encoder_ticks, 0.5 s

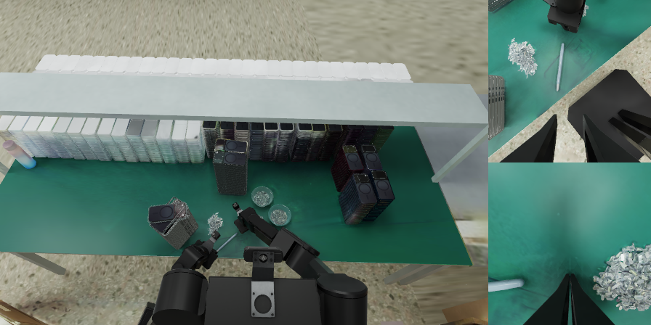R joints -33 -4 58 -50 -30 -10 68, 425 39 12, 7 5 -100, 57 -82 0, 2. L joints -18 -24 -7 127 26 -18 -74, 245 173 192, 40 -31 -86, -63 -78 -1, 27. Camera -108 48 1356, 57 0 -82, 2 -100 1
1677,2008,2709,1478,1711,1934,2823,2,1843,1770,1970,3492,2339,1843,1204,27

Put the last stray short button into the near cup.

1671,2082,2692,1312,1705,1918,2937,0,1843,1770,1970,3492,2339,1843,1204,28
